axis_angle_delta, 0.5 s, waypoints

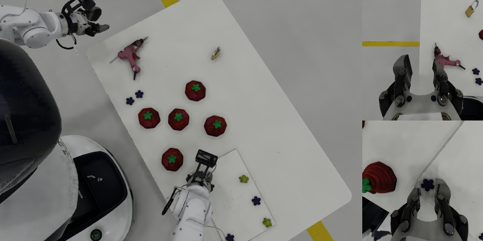R 378 -202 18, 35 25 -90, 59 -80 0, 30. L 356 434 152, 82 2 -58, 2 -100 0, 55. Camera 306 -177 1107, 10 17 -98, 86 -52 0

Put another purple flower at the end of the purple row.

right position: -0.3 0.4 1.2; rotation: 0.19 0.94 0.29 0.6; gripper: 1.8
left position: 0.0 0.0 0.0; gripper: 5.6
